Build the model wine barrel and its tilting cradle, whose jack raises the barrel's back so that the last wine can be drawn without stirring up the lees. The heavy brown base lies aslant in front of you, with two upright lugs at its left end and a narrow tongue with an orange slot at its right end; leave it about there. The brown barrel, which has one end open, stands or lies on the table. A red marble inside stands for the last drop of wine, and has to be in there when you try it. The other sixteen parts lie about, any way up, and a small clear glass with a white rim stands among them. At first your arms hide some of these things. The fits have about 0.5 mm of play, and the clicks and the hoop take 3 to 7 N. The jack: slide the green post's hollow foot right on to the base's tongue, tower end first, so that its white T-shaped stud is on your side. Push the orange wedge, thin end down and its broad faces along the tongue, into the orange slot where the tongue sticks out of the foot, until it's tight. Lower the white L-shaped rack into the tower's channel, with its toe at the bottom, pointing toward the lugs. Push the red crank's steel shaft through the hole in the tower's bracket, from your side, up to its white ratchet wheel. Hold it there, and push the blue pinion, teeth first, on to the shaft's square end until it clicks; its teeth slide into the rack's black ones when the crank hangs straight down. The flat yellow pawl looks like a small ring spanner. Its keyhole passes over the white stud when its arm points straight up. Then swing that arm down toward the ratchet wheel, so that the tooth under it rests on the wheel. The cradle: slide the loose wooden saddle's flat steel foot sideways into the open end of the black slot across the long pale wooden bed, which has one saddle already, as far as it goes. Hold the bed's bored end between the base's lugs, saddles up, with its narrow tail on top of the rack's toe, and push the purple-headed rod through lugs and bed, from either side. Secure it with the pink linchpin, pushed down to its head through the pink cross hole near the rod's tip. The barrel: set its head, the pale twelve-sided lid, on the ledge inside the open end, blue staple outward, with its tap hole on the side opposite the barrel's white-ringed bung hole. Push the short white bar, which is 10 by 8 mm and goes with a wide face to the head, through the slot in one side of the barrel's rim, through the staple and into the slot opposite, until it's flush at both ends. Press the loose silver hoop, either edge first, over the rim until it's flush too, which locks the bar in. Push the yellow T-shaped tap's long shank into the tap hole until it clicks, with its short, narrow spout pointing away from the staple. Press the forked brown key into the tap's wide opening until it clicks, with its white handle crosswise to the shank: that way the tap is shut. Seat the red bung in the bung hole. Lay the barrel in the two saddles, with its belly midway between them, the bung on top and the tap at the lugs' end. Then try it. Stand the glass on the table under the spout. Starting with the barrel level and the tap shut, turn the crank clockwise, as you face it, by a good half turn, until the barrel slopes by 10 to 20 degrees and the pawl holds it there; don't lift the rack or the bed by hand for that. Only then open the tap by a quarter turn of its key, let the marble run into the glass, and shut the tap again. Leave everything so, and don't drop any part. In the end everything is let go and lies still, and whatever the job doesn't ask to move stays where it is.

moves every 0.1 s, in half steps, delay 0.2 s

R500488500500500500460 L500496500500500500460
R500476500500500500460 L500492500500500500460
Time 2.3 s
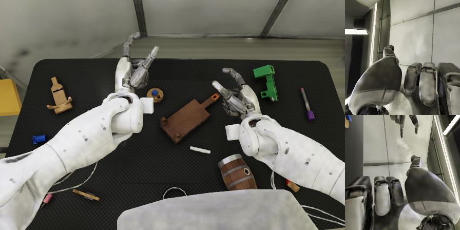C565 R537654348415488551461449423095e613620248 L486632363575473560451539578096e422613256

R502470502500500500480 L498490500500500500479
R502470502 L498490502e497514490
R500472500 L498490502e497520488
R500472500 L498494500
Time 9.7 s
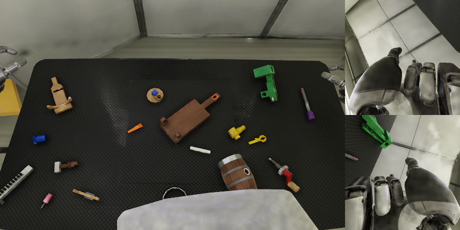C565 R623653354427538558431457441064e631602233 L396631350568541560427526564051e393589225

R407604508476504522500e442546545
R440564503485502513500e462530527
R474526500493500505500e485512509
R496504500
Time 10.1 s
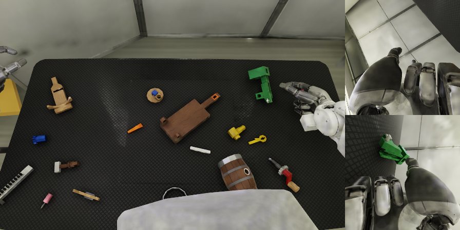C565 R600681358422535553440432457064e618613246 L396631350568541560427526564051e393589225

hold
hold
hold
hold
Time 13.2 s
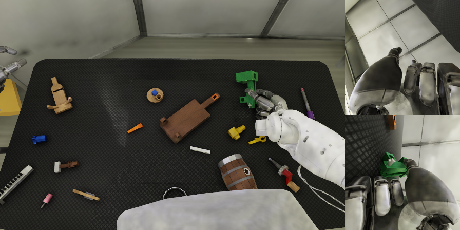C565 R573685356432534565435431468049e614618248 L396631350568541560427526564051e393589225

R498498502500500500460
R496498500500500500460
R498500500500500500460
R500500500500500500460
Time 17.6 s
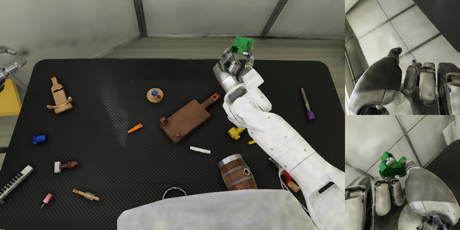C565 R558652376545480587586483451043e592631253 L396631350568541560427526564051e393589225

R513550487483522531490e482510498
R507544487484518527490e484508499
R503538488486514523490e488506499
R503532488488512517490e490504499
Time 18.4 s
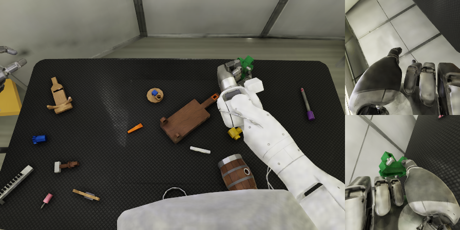C565 R562668371565517574575500434043e587634252 L396631350568541560427526564051e393589225

hold
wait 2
R487508489493506509490e494502499
R455526460475518530490e482508500
R424540431460524543490e474510498
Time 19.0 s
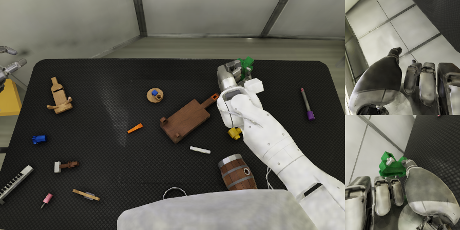C565 R562669371566518573574500433043e587634252 L396631350568541560427526564051e393589225

R429532436465518535490e478508498
R466514471485506515490e490504499
R494504495
hold
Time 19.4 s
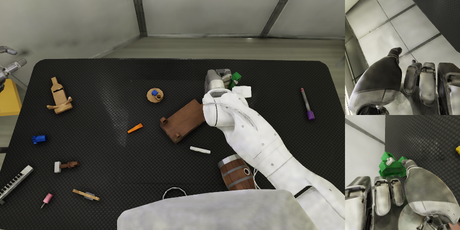C565 R550675360567549556564501423043e583636252 L396631350568541560427526564051e393589225

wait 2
R498500498
R496502496
R495502493
R495502493e483516486
R496502496e481518486
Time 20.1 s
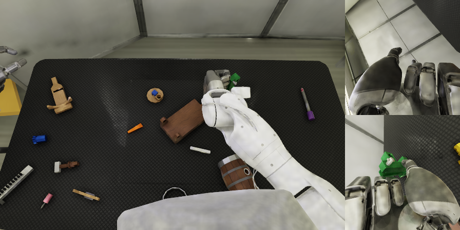C565 R549676359566551555564501423043e582637252 L396631350568541560427526564051e393589225

R492502495
R491502493
R493502493
R494502495
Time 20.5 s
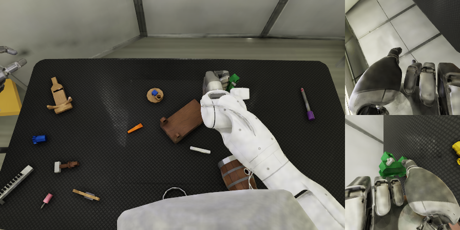C565 R549676358566550555563501423043e580639250 L396631350568541560427526564051e393589225

R492502495
R491502493
R489502493
R491502493
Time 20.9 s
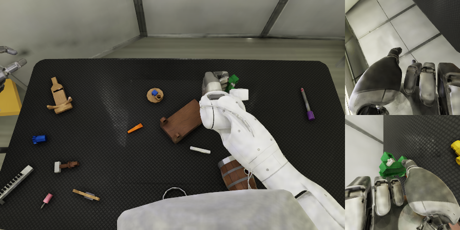C565 R548675358567550555563501423043e580639250 L396631350568541560427526564051e393589225

R491502493
R491502493e490506495
R491502493e490506495
R491504493
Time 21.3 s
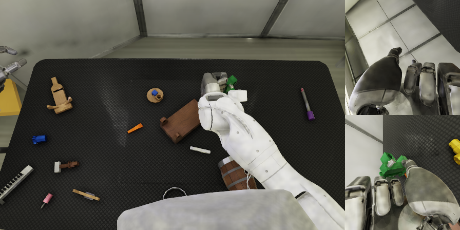C565 R547675357567550555563501423043e580639249 L396631350568541560427526564051e393589225

R490502495
R489502493
R489502493
R491502493
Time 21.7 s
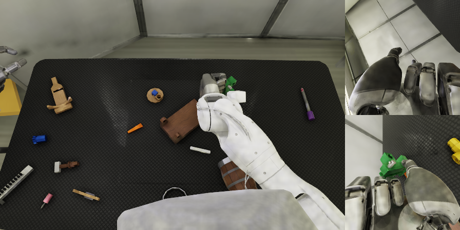C565 R546675356567550555563501422043e579640249 L396631350568541560427526564051e393589225

R491502493
R491504493
R500500500
R500500500500500500490
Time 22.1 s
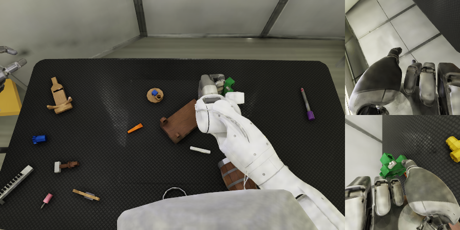C565 R545675355567550555563501423043e579641248 L396631350568541560427526564051e393589225

hold
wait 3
R500502502496500504490
R504502504493500509490
R504502504491498511490
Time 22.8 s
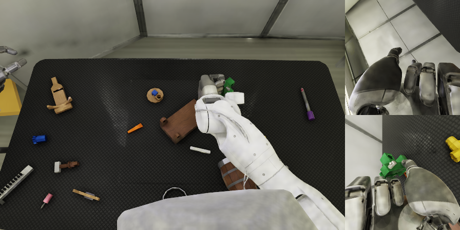C565 R545675355567550555563501422043e579641248 L396631350568541560427526564051e393589225

R504502504491498509490
R504504504491500509490
R504504504491500511490
R500500500500500500490
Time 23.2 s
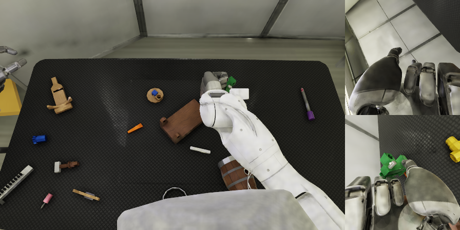C565 R546676356563558552563501422043e579640249 L396631350568541560427526564051e393589225

R500500500500500500490
hold
hold
hold
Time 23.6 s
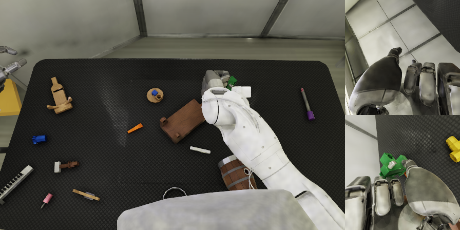C565 R547676356561561550563501422043e580639250 L396631350568541560427526564051e393589225

hold
R500502500498498502490
R500504502
R498502498
R500500500
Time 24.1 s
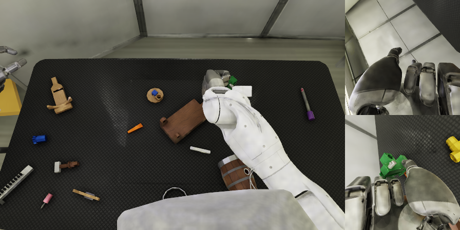C565 R547676357561561550563501423043e580639250 L396631350568541560427526564051e393589225

R500500500
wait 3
R500502500
R500504500500498500490
R498502498
R500500500
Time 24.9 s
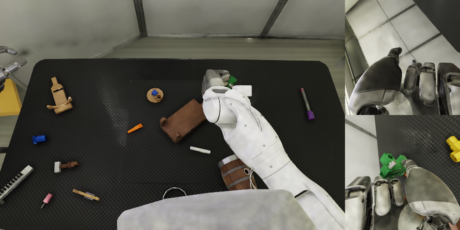C565 R546676357560562550563501423043e580639250 L396631350568541560427526564051e393589225

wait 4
R500502500
R496502498
R494502497
R492502495
R493502493
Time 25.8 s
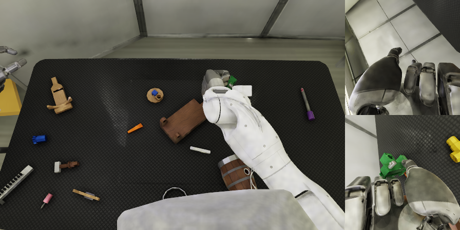C565 R546676357560562551564501423043e580639250 L396631350568541560427526564051e393589225

R493502493
R493502493e491508493
R493502493e491508493
R493502493
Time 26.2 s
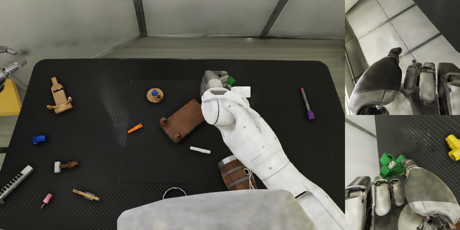C565 R545676356560562551564501423043e579640249 L396631350568541560427526564051e393589225

R493502493
R492502495
R494502495
R493502493
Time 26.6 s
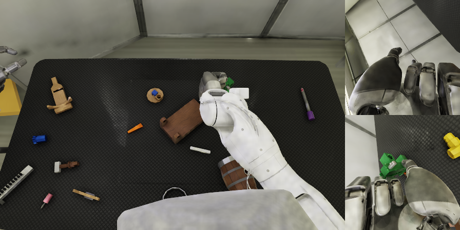C565 R544676355560562551564501423043e578641248 L396631350568541560427526564051e393589225

R493502493
R493502493
R493502493
R493502493
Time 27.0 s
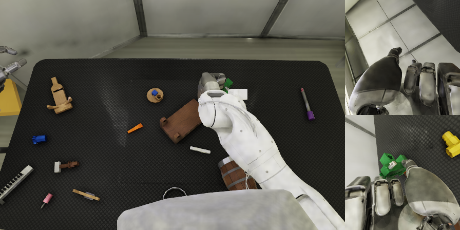C565 R543676354560562551564501423043e578641248 L396631350568541560427526564051e393589225

R493502493
R493502493
R500500500
R500500500
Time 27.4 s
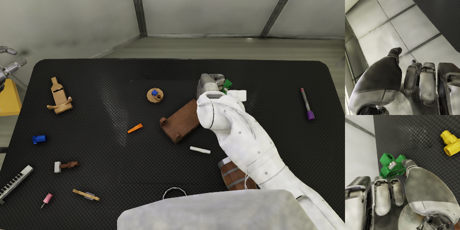C565 R542676353560561551564501423043e578641248 L396631350568541560427526564051e393589225

hold
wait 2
R498502502
R500504504498498504490
R500500500500500500490
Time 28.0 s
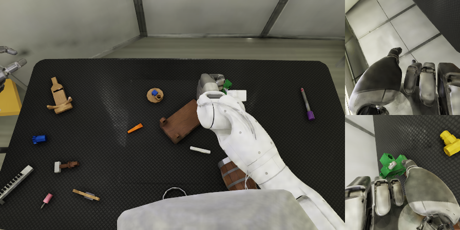C565 R542676353560562551564501423043e578641248 L396631350568541560427526564051e393589225

R500500500500500500490
hold
hold
hold
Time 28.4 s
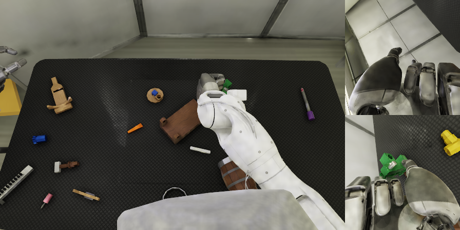C565 R542676353560562551564501423043e578641248 L396631350568541560427526564051e393589225

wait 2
R502500500
R498500498
R496500496
R494500495
R494500495
R494500495
R495500493
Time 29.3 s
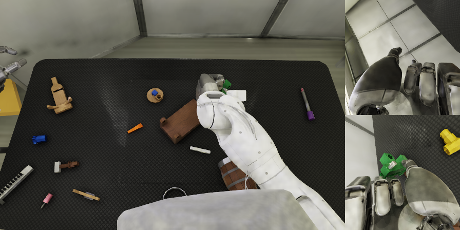C565 R541676352559563551564501423043e578641248 L396631350568541560427526564051e393589225

R495500493
R496500496
R496500496
R496500496
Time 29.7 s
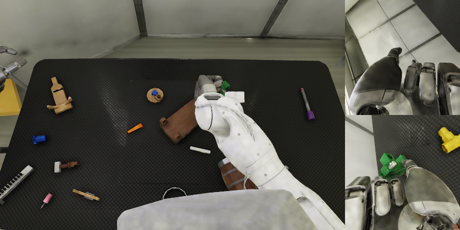C565 R540676351559563551565501424043e578642247 L396631350568541560427526564051e393589225

R496500496
R494500495
R494500495
R494500495
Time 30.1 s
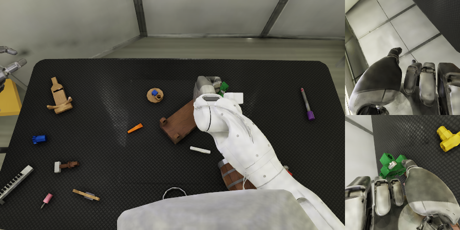C565 R539676350559563551564501424043e578642247 L396631350568541560427526564051e393589225

R494500495
R495500493
R493500493
R500500500
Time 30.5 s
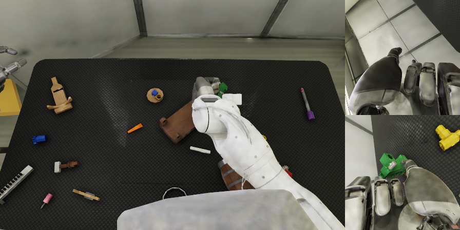C565 R538676350560562551564501423043e577642247 L396631350568541560427526564051e393589225

R500500500
hold
hold
hold
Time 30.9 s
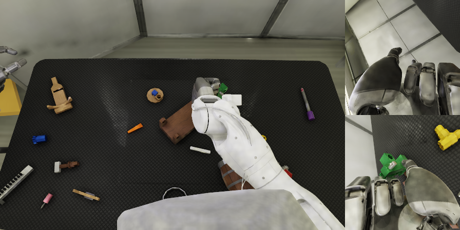C565 R538676349559563551564501423043e577643246 L396631350568541560427526564051e393589225

R500500500500500502490
R502500500501500506490
R500500498
R500500500500500500490
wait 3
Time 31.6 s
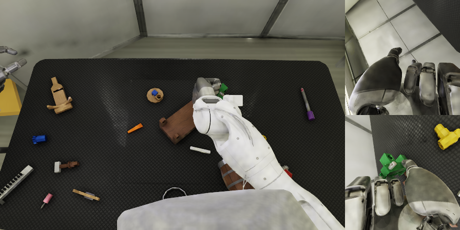C565 R538676349558564551564503423042e578643246 L396631350568541560427526564051e393589225

hold
R498500498
R496500496
R495500493
R495500493
R494500495
R496500498
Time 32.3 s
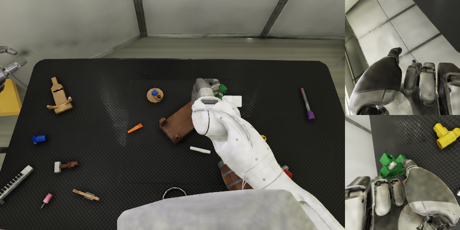C565 R537676348558563551564502423042e578643245 L396631350568541560427526564051e393589225

R496500496
R494500495
R494500495
R494500495
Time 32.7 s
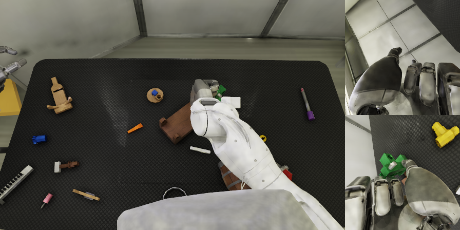C565 R536676347558563551564502423042e577643245 L396631350568541560427526564051e393589225

R494500495
R494500495
R494500495
R492500495
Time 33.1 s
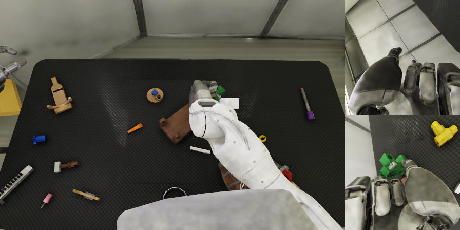C565 R536676347559563551564502423042e577644245 L396631350568541560427526564051e393589225

R491500493
R491500493
R490500495
R494500497
